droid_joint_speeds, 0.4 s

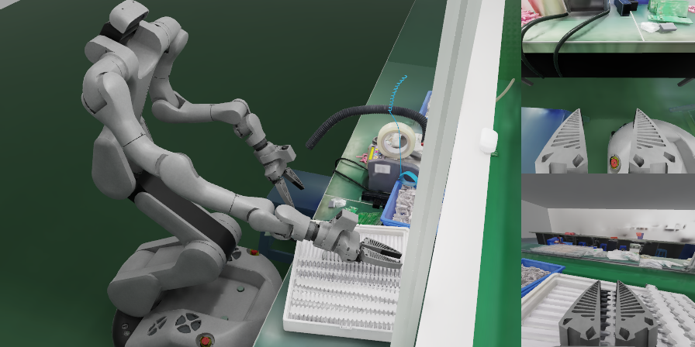R joints -30 -12 -32 -39 26 2 -1, 731 -170 104, 95 15 -27, 18 -98 7, 36. L joints 91 4 -4 -123 -2 67 -4, 310 270 -89, 58 0 -82, 0 -100 0, 119. Base. Camera 802 -1498 1270, -28 78 -56, 94 34 0

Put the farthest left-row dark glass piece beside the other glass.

[0.07, 0.07, -0.01, 0.23, -0.01, 0.15, 0.05, 0.71, 0.00, 0.00, 0.00, 0.00, 0.00, 0.00, 0.00, 0.01, 0.000, 0.000, 0.000]
